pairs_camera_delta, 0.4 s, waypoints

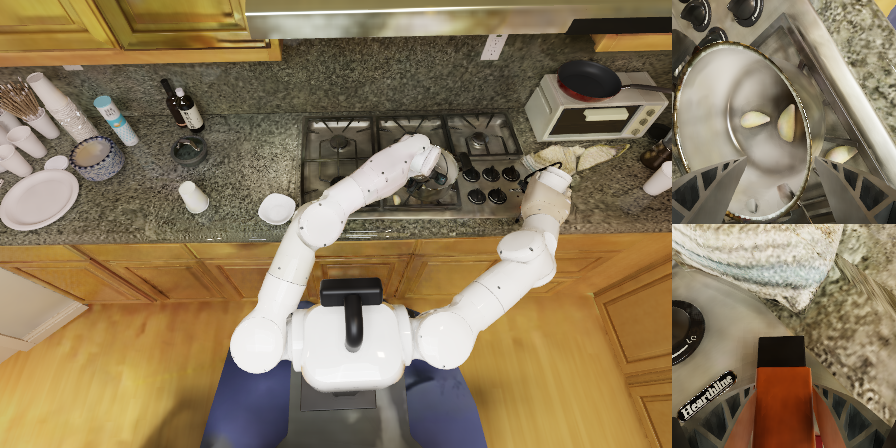R 723 -103 1273, 39 -1 92, 77 55 -32, 34. L 283 -153 1148, 27 9 96, -48 87 5, 49. Camera 1092, -2 -49 -87

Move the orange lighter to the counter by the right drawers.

R: position x=+1 y=+0 z=+2 rotation rx=-0.1 ry=+0.1 rz=-0.2 grip=-13 | L: position x=-1 y=-1 z=+0 rotation rx=+0.0 ry=-0.1 rz=-0.3 grip=-1
